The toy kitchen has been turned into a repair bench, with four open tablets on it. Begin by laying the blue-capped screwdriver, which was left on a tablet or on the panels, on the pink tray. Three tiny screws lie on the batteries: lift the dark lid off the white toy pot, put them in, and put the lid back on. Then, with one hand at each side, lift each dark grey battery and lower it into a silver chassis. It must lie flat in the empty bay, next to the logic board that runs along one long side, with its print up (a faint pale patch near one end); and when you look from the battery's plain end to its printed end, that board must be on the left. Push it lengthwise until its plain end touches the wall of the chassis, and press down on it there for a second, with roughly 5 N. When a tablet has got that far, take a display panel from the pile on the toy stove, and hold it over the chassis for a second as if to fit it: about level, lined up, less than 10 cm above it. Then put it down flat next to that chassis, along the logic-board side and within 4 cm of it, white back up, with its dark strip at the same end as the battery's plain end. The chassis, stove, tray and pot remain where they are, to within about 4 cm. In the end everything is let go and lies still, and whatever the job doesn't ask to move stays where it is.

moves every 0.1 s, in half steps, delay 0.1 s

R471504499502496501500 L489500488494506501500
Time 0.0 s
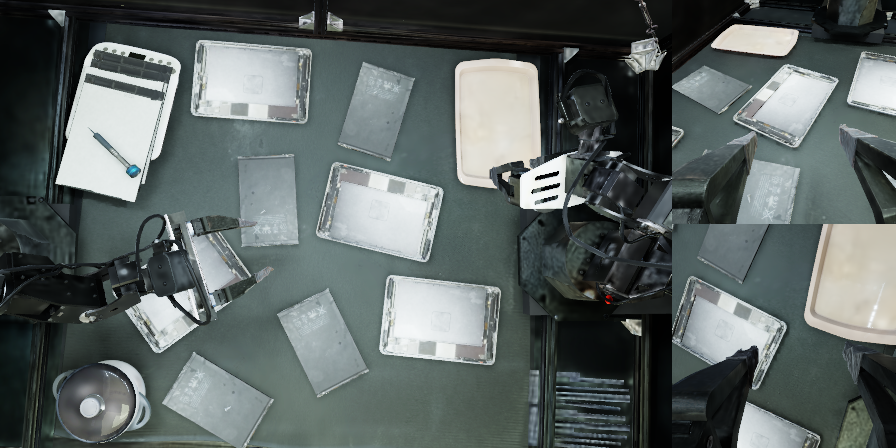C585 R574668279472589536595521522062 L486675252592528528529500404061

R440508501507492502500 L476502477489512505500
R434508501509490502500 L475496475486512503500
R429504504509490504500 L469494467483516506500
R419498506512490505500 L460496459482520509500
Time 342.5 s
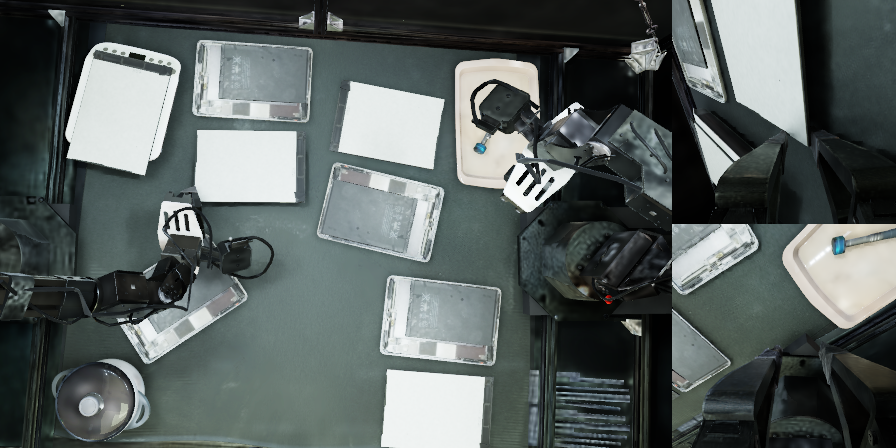C585 R579674277500600500566500576026 L453709276509573568489569428015

L502496500466500503508
L506492500461498500507
L503496497459498502500
L507492494465498501500
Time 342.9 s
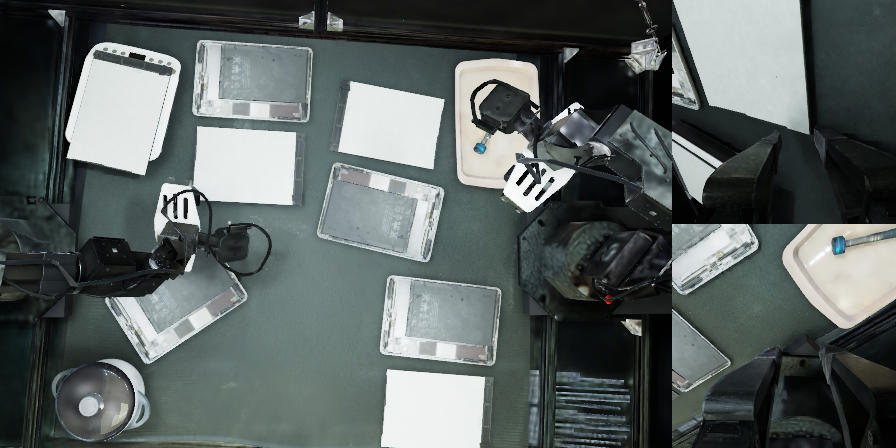C585 R579674277500600500566500576026 L451710275505587549486549414025

L508488492471498499500
L508468483487498497500
L509446479499500494500
L502432485517494496500
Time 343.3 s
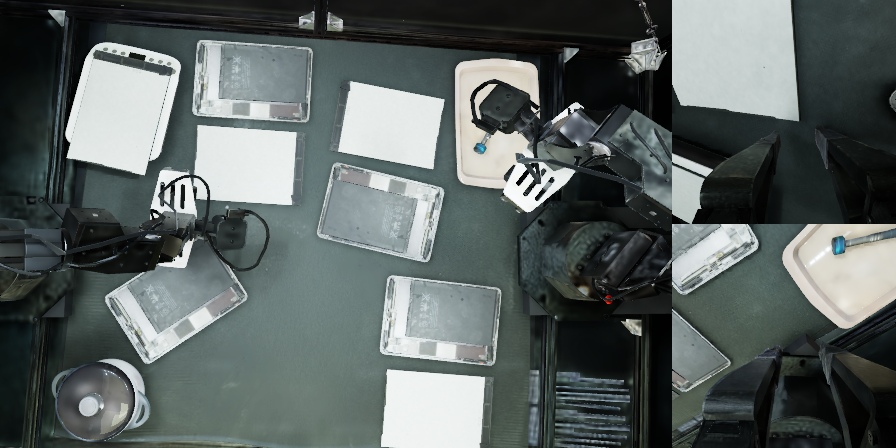C585 R579674277500600500566500576026 L449707272502592538490538408026

L494428491530488496500
L485442504535482501500
L481456513535476501500
L478468520533472502500
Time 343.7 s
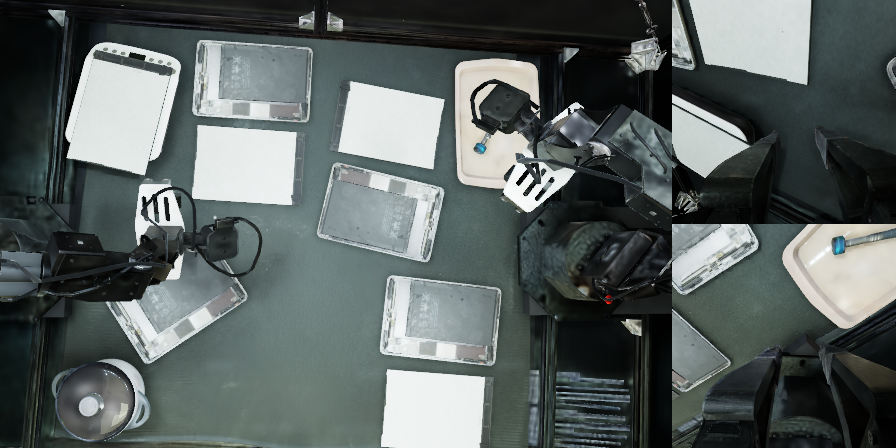C585 R579674277500600500566500576026 L444700272495585552500552414026

L475476523532472504500
L474480521533472506500
L476480521533470506500
L474480519533470506500
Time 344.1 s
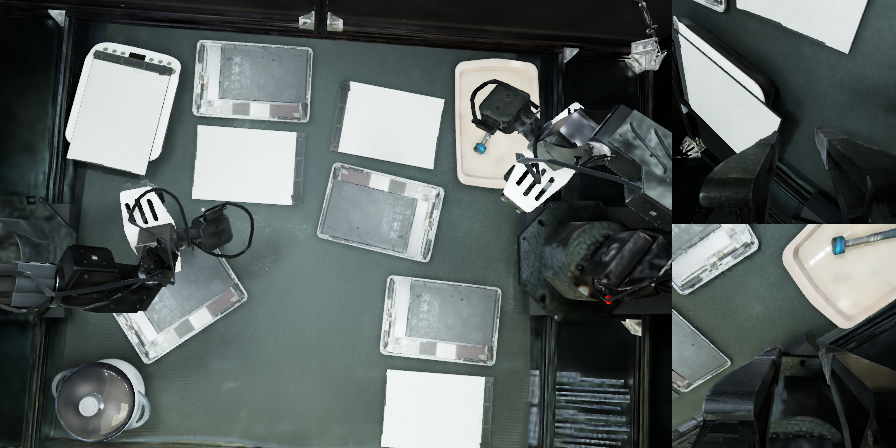C585 R579674277500600500566500576026 L436698275477573564516568428026

L476480519532472504500
L489482513521484503500
L493484512519486503500
L493484512519484501500
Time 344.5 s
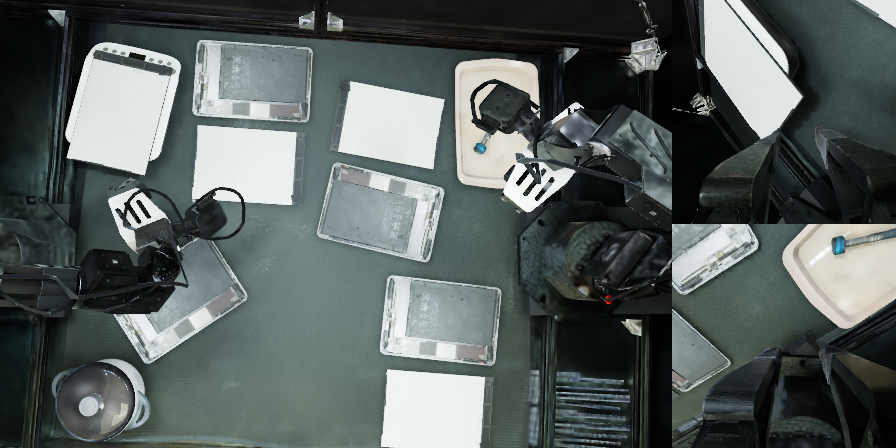C585 R579674277500600500566500576026 L431697277467566568522575438026

L491484513521484501500
L495486512517488502500
L495486512515490502500
L495486514515488500500
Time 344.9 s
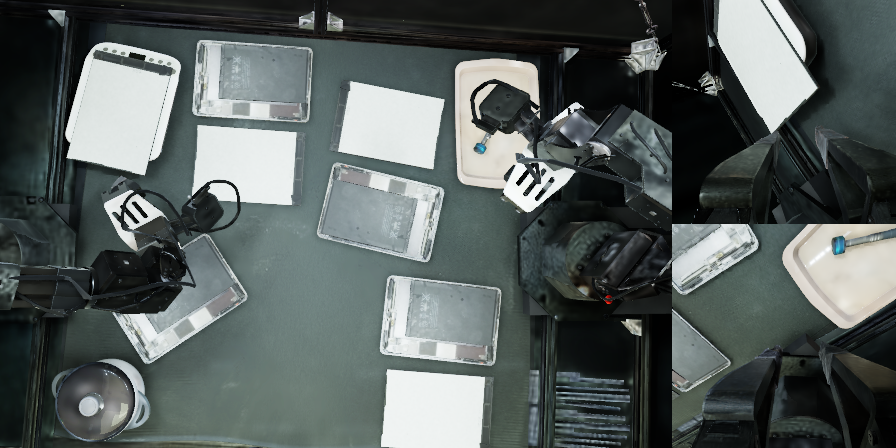C585 R579674277500600500566500576026 L428696278459559570526580446026

L495486514515488500500
L495486514515488500500
L501488510513492501500
L506488509510496499500
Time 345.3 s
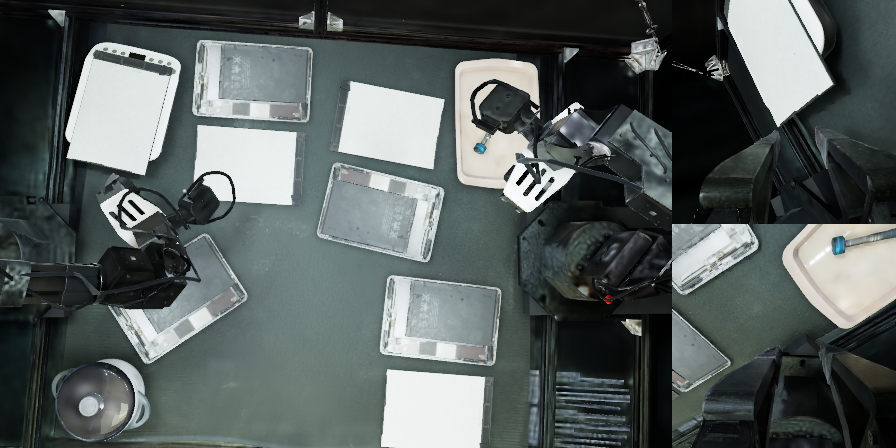C585 R579674277500600500566500576026 L426695279453555569528584453026

L508490506506500499500
L510490508506500499500
L510490508
L510490508
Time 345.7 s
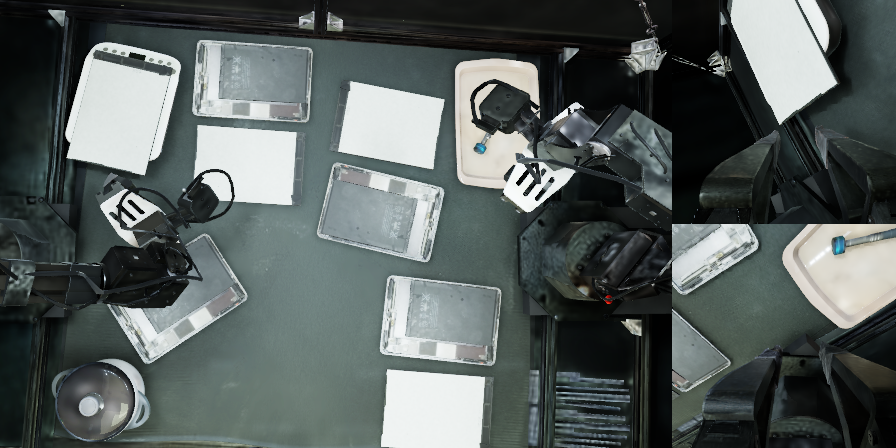C585 R579674277500600500566500576026 L426695279453554570528584454026

L507492504
L505496503
L504498501
hold
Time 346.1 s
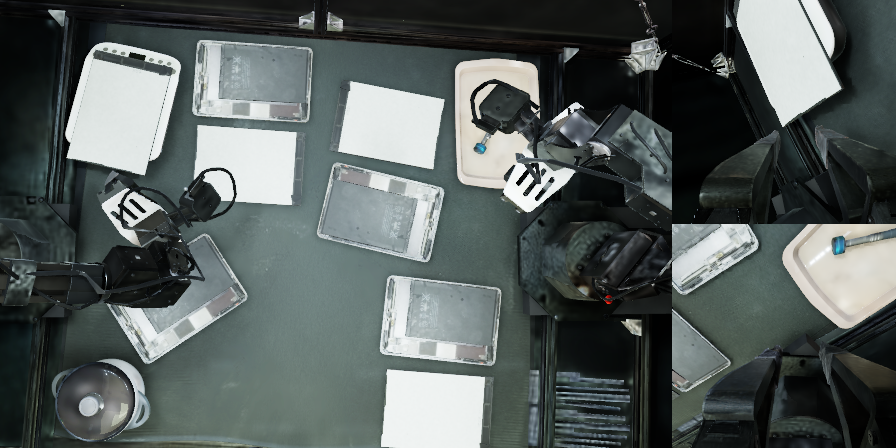C585 R579674277500600500566500576026 L427694280453553571529585456026

hold
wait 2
L500520502500502498500
L499540504498504499500
L497534503
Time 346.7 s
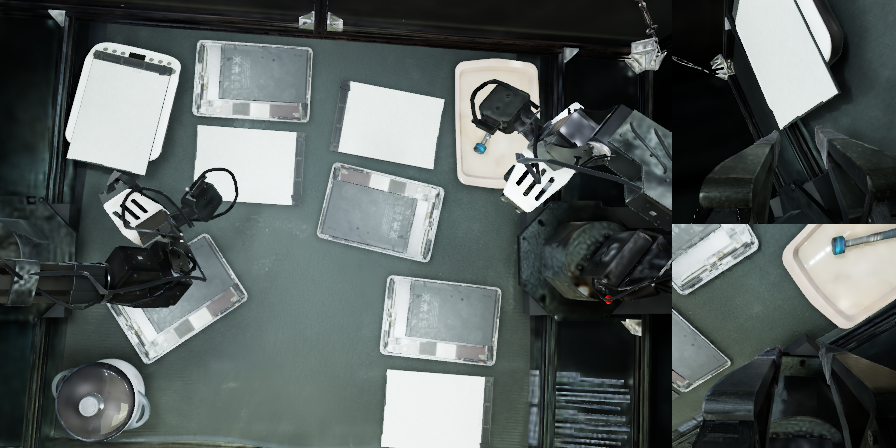C585 R579674277500600500566500576026 L428697280455554571530584455026

L490530509
L483530515
L482532517498502500500
L485522512
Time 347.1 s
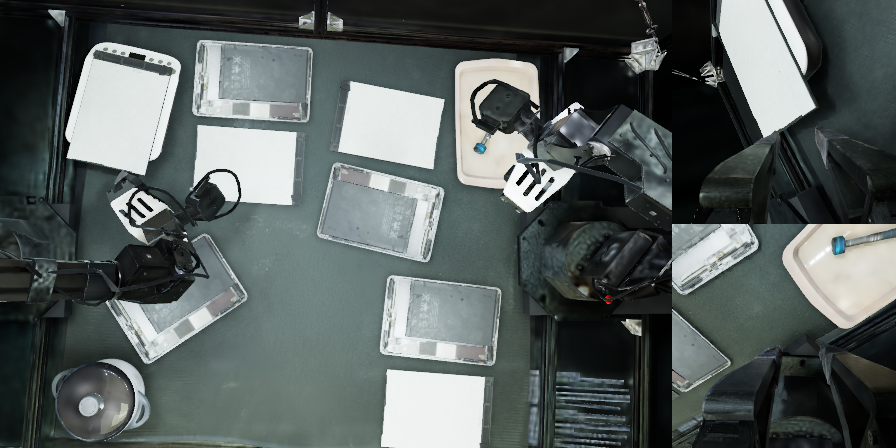C585 R579674277500600500566500576026 L427702282456555571530584454026

L485514512
L481508515
L479506516
L479506516
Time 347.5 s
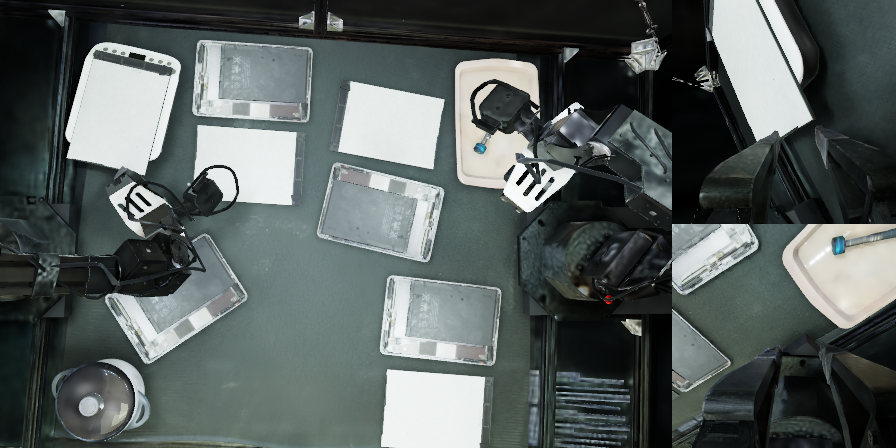C585 R579674277500600500566500576026 L426704284457555571530583454026

L481506515
L481506515
L484504510
L485502506
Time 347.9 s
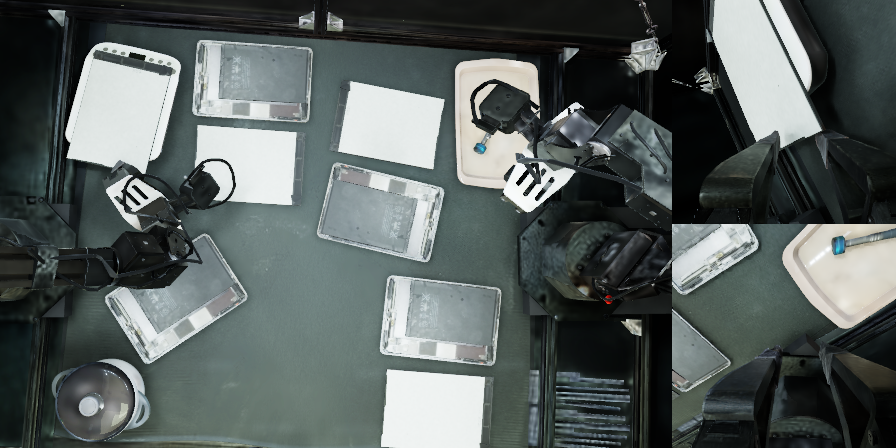C585 R579674277500600500566500576026 L425704286457555571530583454026

L488502501
L488502501
L488502501
L488502501
L492500500
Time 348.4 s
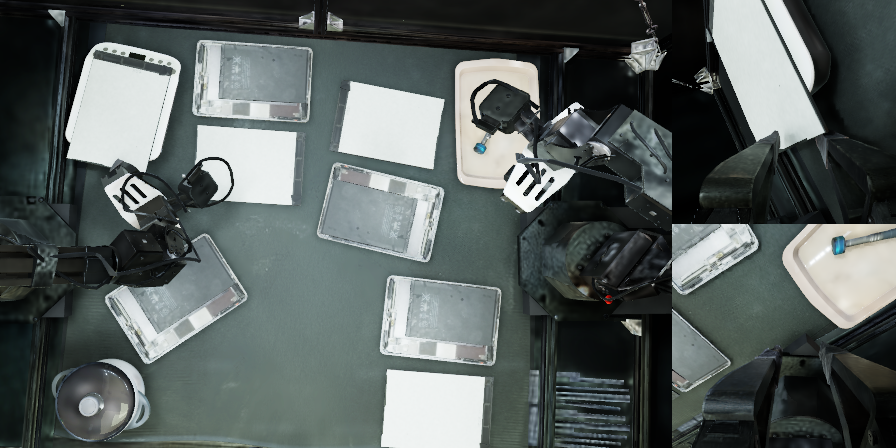C585 R579674277500600500566500576026 L424705286456555571529584454026

L496500499
hold
hold
hold
L500500500500500500475
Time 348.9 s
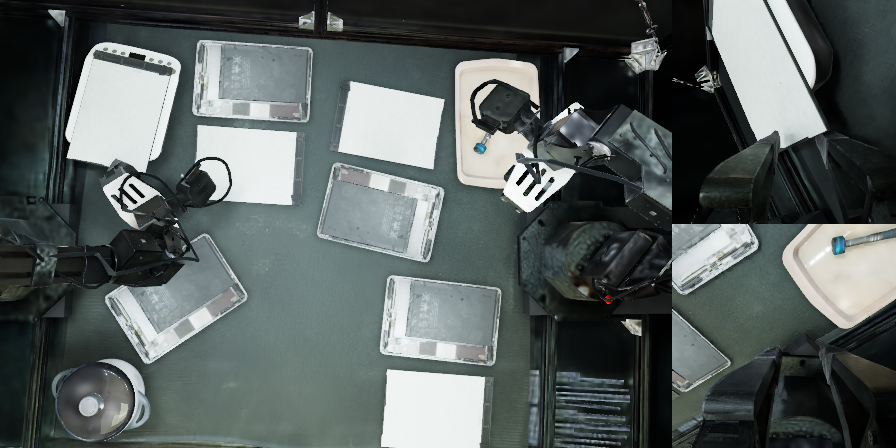C585 R579674277500600500566500576026 L423705286456555571529584454026

L500500500500500500475
L500500500500500500487
L500500500500500500488
L500500500500500500488
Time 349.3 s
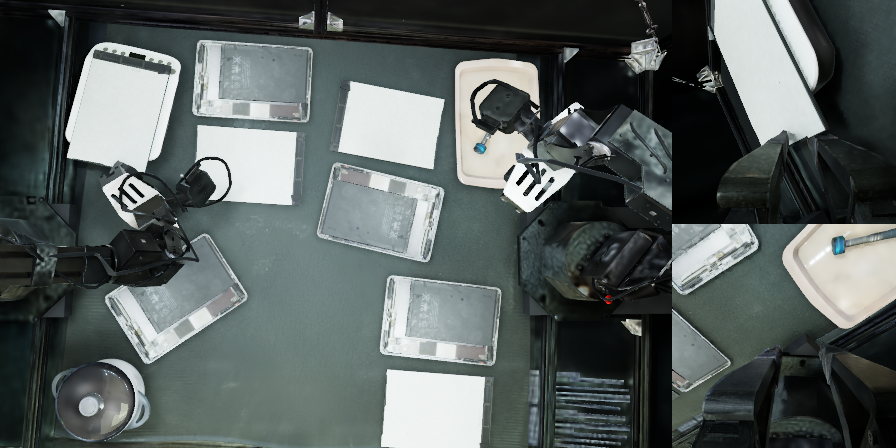C585 R578674277500600499565501576026 L423704287456554572529584454013

L500500500500500500489
R471504499490498509500 L498498490
R440506499478498518500 L497494482502500501490
R418504503470498526500 L497480480512500507490
R410502505466500529500 L497468482522500513490
R436498506479502522500 L499476488518500512490
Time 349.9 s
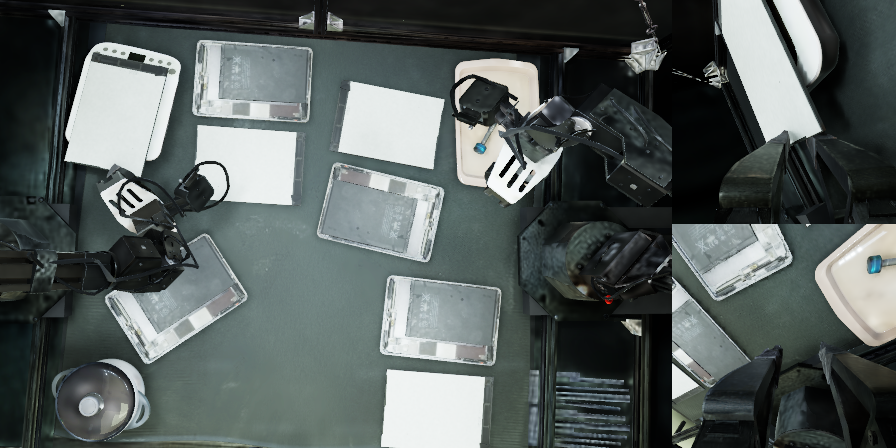C585 R567676277489598483563520575026 L422701285453548575525588459009

R435498504477502522500 L503470489522500513493
R422498504472500526500 L508458490531500517494
R441496505480500520500 L508466492524502514494
R439496505479500522500 L512464489526504514500
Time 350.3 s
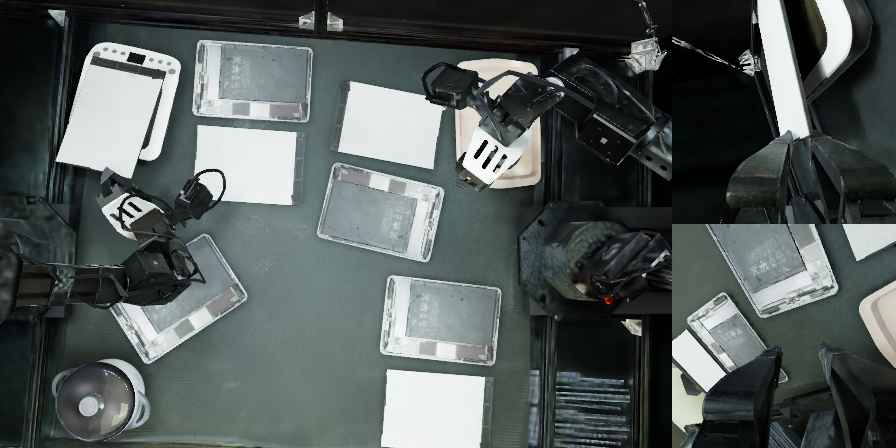C585 R557677277478592468560538570026 L421696283449532580517595472005

R426496503472498528500 L511456487534504518500
R416498503467500531500 L528452466533516516500
R414496504465500532500 L546456447528526513498
R441494503477500522500 L540470457518524506498
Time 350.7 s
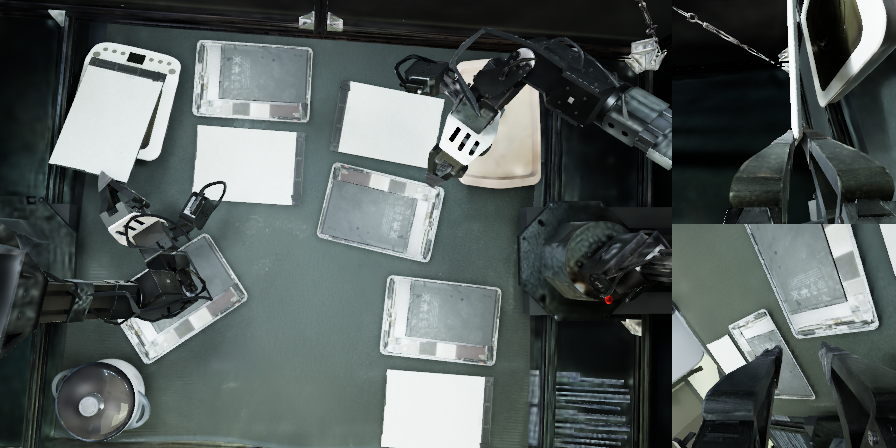C585 R543678277464579450551561561026 L425688278454512588505599489003

R445492504479500522500 L544478454513526501498
R439492503477500522500 L551482448508530500498
R443490504479500522500 L551484448506530500498
R441490503477500522500 L553484441506534500498
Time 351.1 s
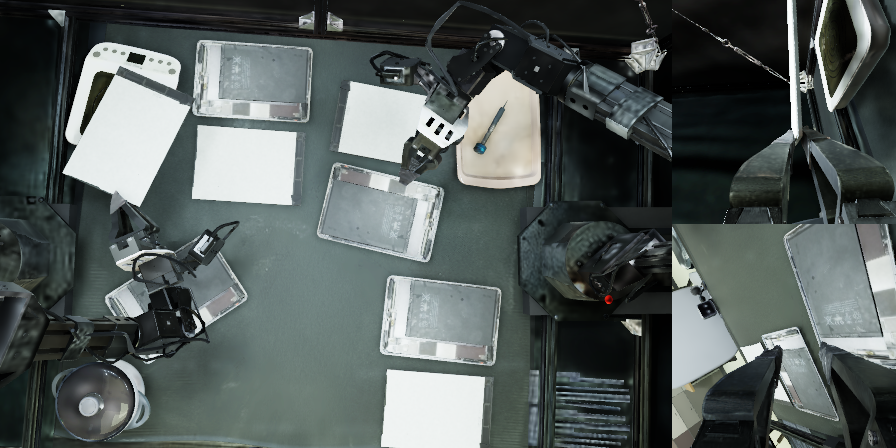C585 R535679277458569441545573552026 L431686271467509594503600492003

R435488502475500525500 L556482438508534500498
R441488503477500524500 L550484444506532500498
R440488499477498524500 L551484441506532500498
R434488499476498527500 L556482438506534500498
